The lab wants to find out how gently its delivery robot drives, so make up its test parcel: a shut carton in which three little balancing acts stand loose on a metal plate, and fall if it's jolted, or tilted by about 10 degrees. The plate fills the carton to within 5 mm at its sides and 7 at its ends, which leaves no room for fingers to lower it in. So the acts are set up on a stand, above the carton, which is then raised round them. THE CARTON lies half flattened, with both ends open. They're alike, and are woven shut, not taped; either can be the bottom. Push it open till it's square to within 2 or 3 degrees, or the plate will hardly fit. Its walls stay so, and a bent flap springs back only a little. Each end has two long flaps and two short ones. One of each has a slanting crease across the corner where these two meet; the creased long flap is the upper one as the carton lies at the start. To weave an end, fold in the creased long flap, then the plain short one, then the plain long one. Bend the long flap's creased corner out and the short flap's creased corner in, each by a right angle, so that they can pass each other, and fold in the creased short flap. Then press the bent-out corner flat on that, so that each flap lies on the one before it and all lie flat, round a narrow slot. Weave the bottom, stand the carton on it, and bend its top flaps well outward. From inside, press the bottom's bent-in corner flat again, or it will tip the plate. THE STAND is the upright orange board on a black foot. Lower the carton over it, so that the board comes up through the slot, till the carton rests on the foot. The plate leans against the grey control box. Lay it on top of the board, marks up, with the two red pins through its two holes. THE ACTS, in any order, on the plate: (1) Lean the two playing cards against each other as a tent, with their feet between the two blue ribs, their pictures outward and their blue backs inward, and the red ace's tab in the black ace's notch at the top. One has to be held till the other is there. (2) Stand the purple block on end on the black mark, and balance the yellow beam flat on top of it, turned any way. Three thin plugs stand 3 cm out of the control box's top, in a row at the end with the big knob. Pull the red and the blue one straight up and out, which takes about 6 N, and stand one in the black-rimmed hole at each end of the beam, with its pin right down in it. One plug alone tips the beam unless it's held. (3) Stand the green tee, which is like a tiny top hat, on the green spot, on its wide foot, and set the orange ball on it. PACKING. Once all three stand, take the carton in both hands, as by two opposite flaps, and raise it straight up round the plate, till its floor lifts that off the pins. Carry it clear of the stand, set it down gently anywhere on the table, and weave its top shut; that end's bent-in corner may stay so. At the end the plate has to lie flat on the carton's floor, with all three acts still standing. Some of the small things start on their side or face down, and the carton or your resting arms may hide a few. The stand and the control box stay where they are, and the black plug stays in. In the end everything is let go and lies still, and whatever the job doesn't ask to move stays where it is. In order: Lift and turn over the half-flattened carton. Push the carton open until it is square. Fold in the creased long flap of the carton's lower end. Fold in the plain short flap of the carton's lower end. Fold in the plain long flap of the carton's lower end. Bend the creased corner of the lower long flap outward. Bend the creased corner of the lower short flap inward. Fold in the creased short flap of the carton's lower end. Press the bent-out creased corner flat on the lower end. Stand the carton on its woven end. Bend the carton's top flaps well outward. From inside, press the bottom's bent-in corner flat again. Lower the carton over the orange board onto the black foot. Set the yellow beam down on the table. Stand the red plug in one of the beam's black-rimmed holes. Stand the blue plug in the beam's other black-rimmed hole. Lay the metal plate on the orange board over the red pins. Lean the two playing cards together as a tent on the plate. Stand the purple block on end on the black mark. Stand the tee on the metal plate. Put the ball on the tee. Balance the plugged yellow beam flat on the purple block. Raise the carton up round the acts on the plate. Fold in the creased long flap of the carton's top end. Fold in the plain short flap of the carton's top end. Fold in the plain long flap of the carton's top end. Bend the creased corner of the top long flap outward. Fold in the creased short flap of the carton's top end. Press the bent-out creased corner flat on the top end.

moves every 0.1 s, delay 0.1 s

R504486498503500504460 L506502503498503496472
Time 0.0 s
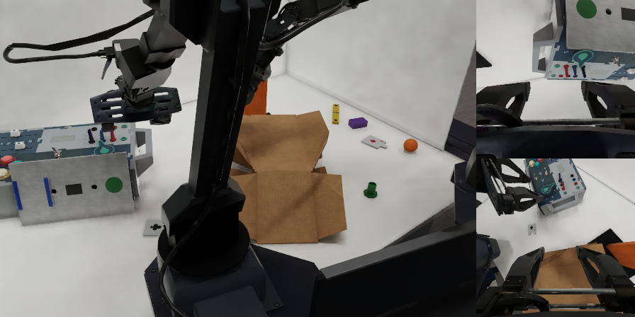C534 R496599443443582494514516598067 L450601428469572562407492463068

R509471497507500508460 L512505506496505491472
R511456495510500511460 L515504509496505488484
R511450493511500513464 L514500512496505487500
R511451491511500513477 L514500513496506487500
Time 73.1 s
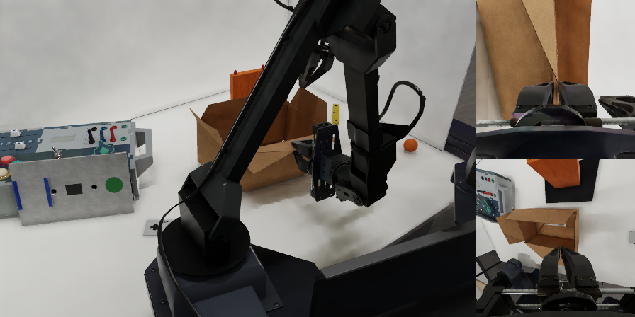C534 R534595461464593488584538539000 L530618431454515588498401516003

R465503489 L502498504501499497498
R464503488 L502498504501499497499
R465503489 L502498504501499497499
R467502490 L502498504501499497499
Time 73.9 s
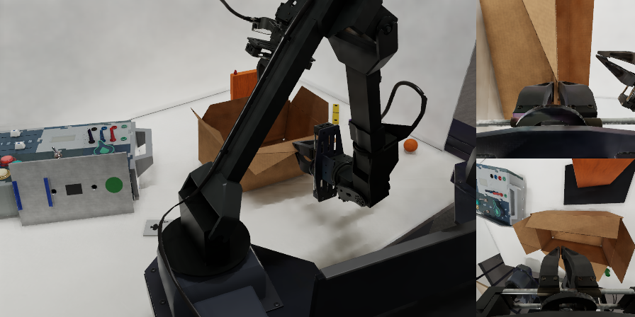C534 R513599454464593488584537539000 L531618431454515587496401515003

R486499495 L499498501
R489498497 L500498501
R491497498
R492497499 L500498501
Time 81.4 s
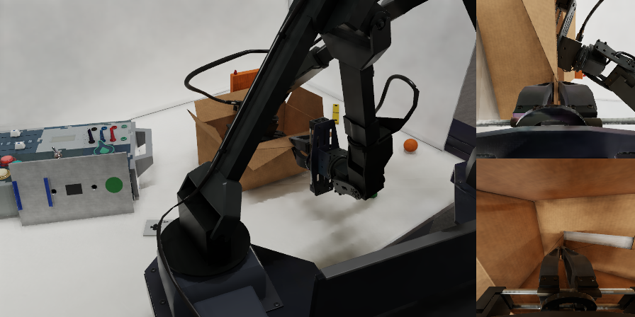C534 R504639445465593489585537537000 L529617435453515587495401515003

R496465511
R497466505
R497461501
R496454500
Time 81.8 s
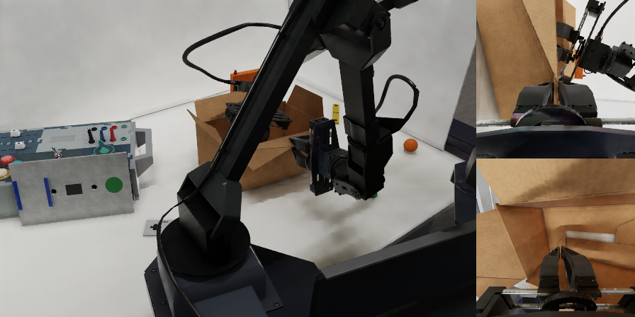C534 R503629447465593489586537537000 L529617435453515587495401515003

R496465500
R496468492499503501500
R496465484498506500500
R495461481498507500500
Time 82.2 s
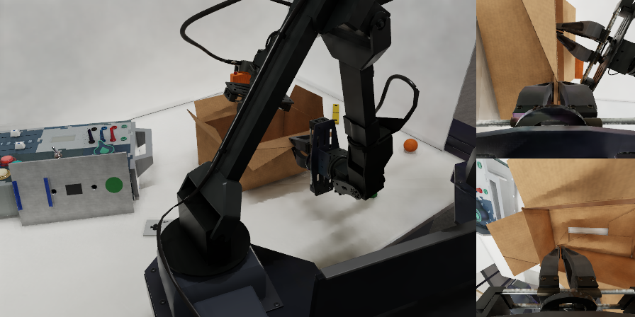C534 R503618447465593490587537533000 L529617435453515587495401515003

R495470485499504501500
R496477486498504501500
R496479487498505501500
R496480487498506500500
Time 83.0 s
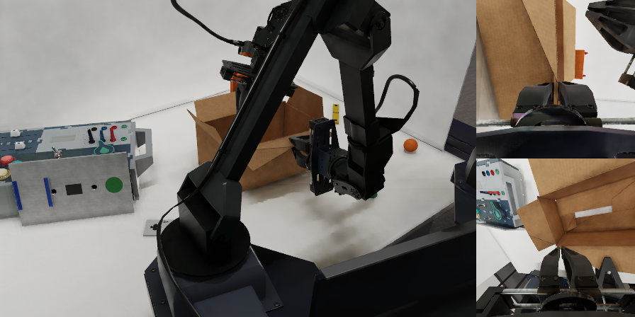C534 R502605437464593489591537519000 L529617435453515587495401515003

R497489493
R497489493500502501500
R497488493500503501500
R497491495
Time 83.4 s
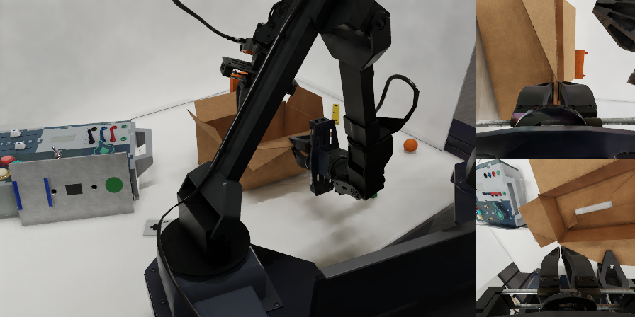C534 R502602435464593489592537515000 L529617435453515587495401515003

R497494497
R497495499
R497495499
R497496499
R497496499
R498497499
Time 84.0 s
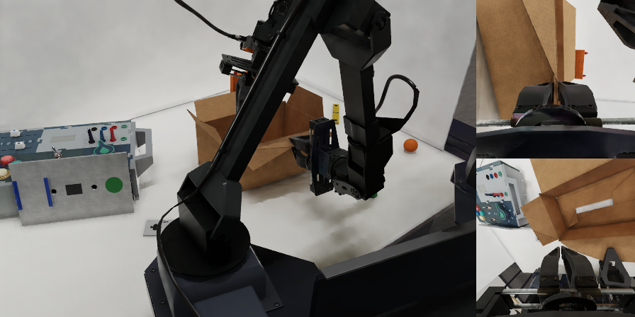C534 R502601435464593490592537514000 L529617435453515587495401515003

R499498499
R500498499
hold
hold
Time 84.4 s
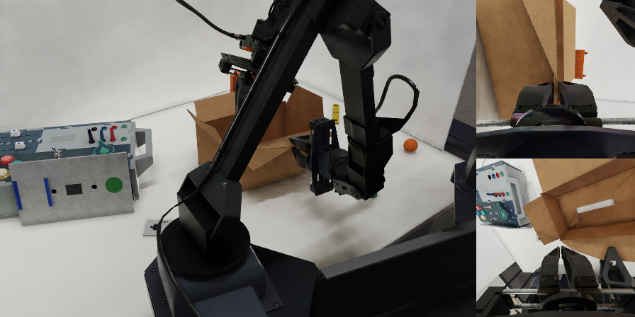C534 R502600434463593490592538514000 L529617435453515587495401515003

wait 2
R497500499506495497528
R494500497512490493528
R492503493515487491520
R492508492516487489500
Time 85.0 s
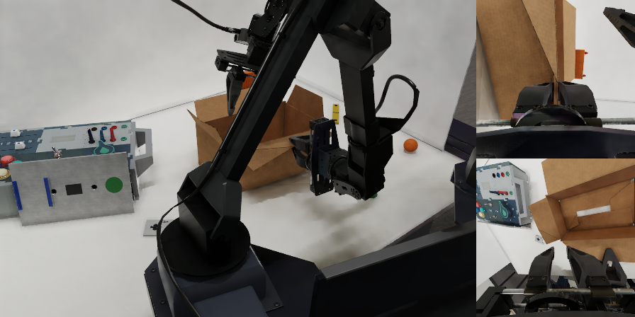C534 R500598434467594496591533524025 L529617435453515587495401515003

R492508494517487489500
R492507495517487489500
R492507496517487489500
R492507497517487489500
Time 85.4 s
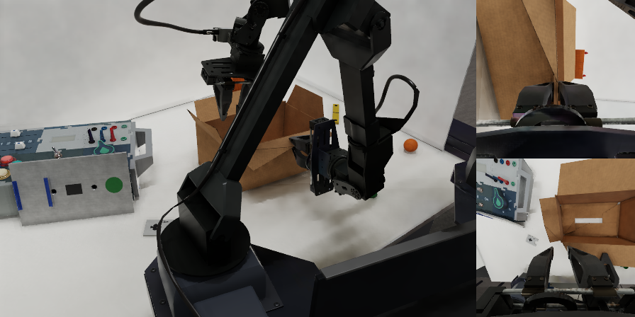C534 R497598431477597511589516543027 L529617435453515587495401515003

R493507497517487489500
R492506497517487490500
R492506496517487490500
R492506496518486489500
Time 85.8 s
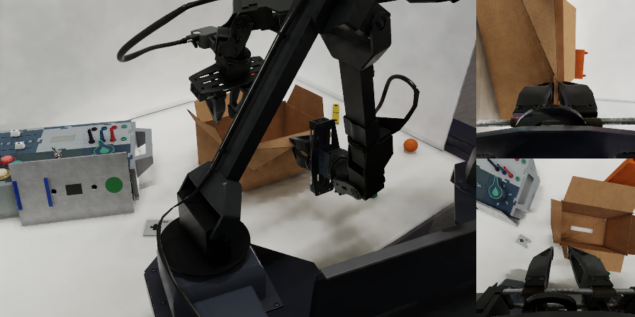C534 R494598429485595528582496558027 L529617435453515587495401515003

R492507497518487489500
R492507498518487489500
R494513504513490492500
R496517509508494495500
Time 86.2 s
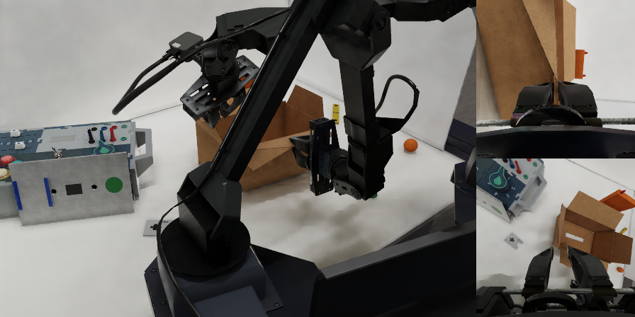C534 R491599428489589545570475567027 L529617435453515587495401515003

R497518511505497496500
R499518512504499497500
R500516511502500498500
R501514511
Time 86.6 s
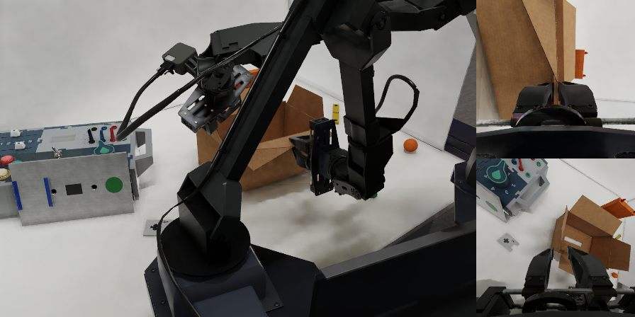C534 R489602429489586549566470569027 L529617435453515587495401515003

R503516511
R503517512501501497500
R504518512501501497500
R504515510501501497500
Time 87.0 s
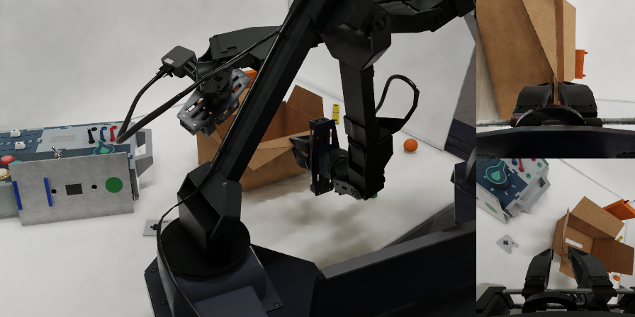C534 R488604430488586549566470569027 L529617435453515587495401515003

R504512509
R505511507501501497500
R505509507500501498472
R504509507500501498472
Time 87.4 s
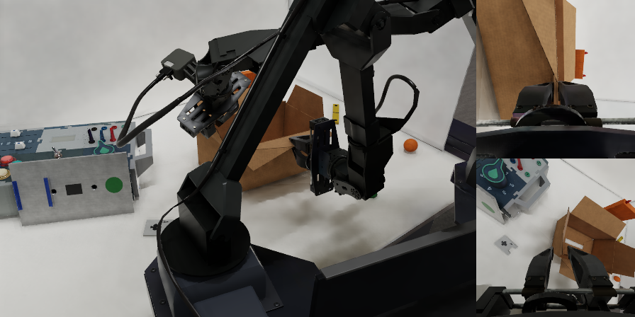C534 R488606431488586549566470569021 L529617435453515587495401515003

R505508507501502498486
R504507506
R504507505
R504506505
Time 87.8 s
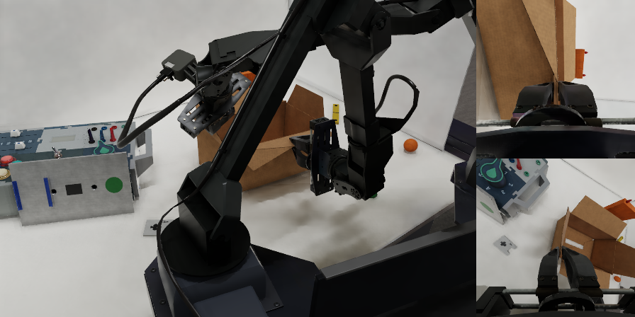C534 R488606431488586550566469569002 L529617435454515587495401515003

R503506505
R503505505
R503505504
R503505504
R503505504
R503506504
R503505504
R503505504
R503505504
R503505504
R503505504
R503505504
R503505504
R504505505494496501498
R504504505488491504498
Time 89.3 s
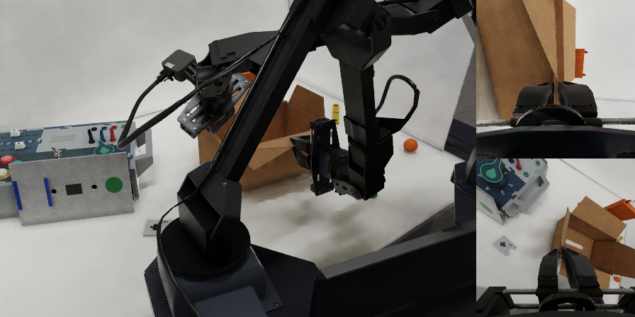C534 R488606431487586549565470569002 L529617435454515587495401515003

R505503507483488506498
R505503508482488507498
R505503507482489508498
R505503507483489508498
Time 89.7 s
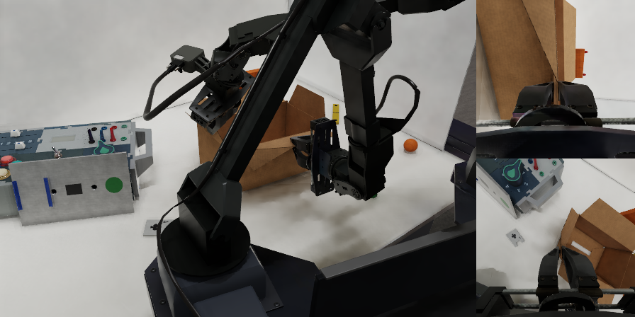C534 R488606432474592530555489583002 L530617435454516587495401515003

R505504506483488508498
R504503505483488508498
R504505505482488507498
R504504504482488507498
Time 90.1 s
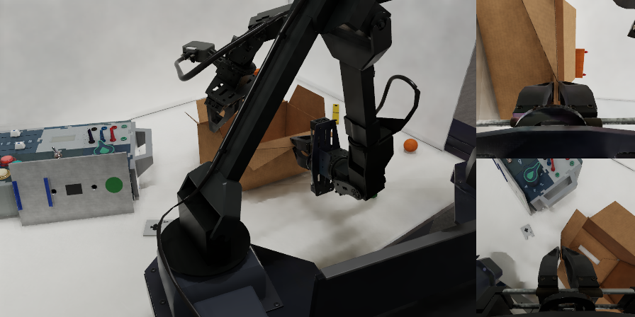C534 R489606434461592506540511591002 L530617435454515587495401515003

R503504504482488508498
R503504504482488508498
R503504503482488508498
R502504502483487507498
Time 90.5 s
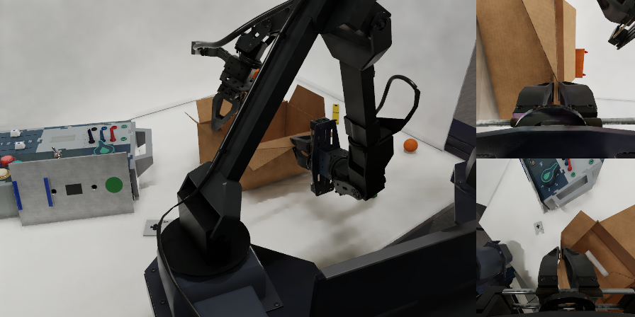C534 R490606436453586480522533592002 L530617435454515587495401515003

R502504502483487507498
R502505501482486507498
R502505501482485507498
R502505500483485508498
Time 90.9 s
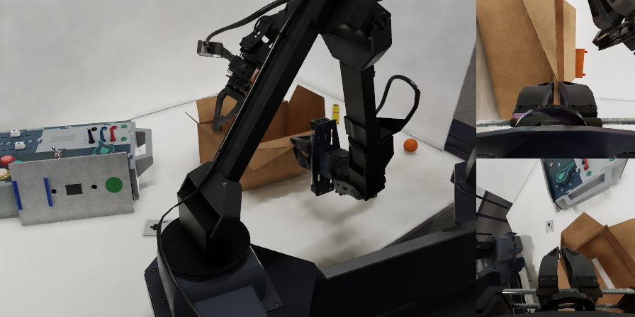C534 R490607438450574456504553585002 L530617434454515587495401515003

R501504499483485508498
R501504499483484508498
R501503497489489505498
R501502496496494503498
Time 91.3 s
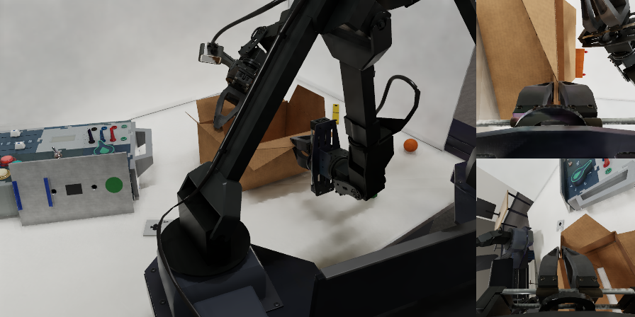C534 R490608440452558434486569571002 L530617435454515587495401515003

R500502494500496501516
R500502495501496501516
R499500494500497501511
R496492495500498503500
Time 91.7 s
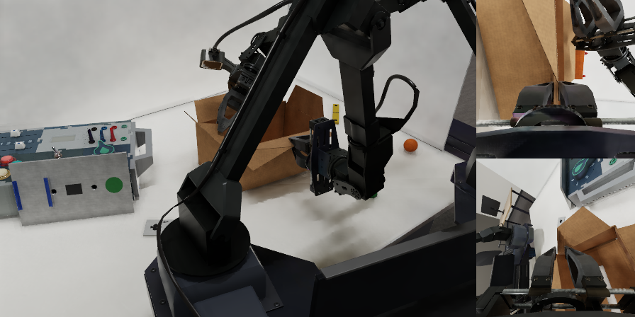C534 R492611440455558432485570570016 L529617435453515587495401515003

R495493496500499503500
R495493496 L502500500
R496494497 L502500500
R501490502 L502500500
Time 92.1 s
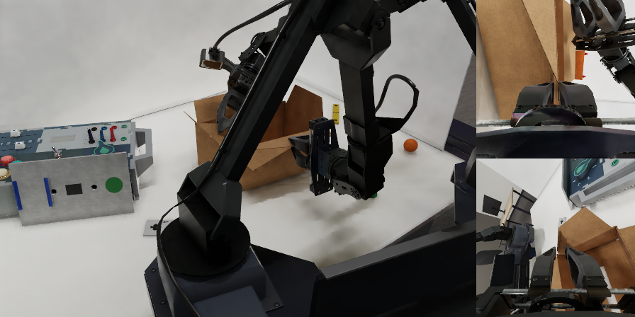C534 R491610440455557431483570569017 L529617435453515587495401515003

R505487508 L502500500
R508483514
R510480519
R507484518
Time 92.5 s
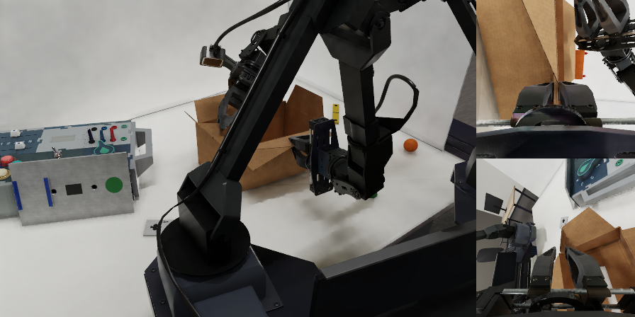C534 R493608440456556430482571568017 L529617435453515587495401515003

R504489512
R502491507
R501491504
R500492504
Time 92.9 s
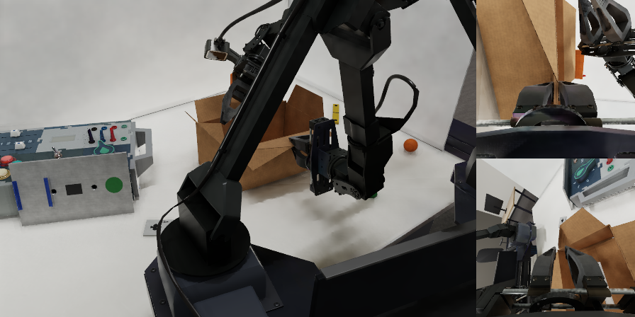C534 R494607443455556430482570569017 L529617435453515587495401515003

R500493504
R501495503
R500496502
R501498502
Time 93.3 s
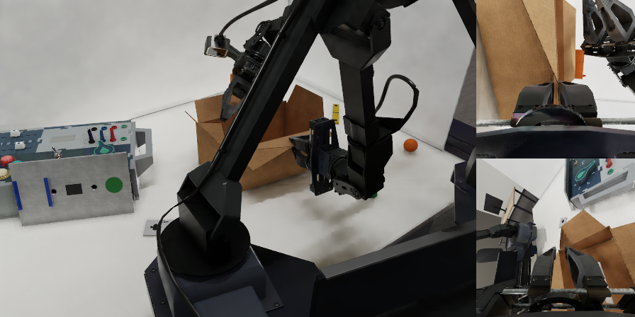C534 R494605444455556431481570569017 L529617435453515587495401515002

R501500502
hold
hold
hold
